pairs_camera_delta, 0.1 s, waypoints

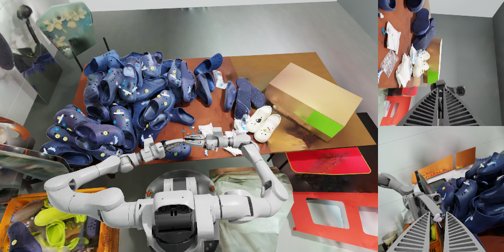R -14 85 1189, -100 -3 3, 4 -62 78, 26. L -45 91 1190, 91 -33 26, 0 -62 -78, 5. Camera 1298, -1 -55 -84

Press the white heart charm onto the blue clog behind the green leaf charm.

R: position x=+2 y=+1 z=+1 rotation rx=+20.1 ry=+0.8 rz=-0.9 grip=+1 | L: position x=+0 y=-1 z=+0 rotation rx=+0.0 ry=-0.5 rz=+0.3 grip=-5
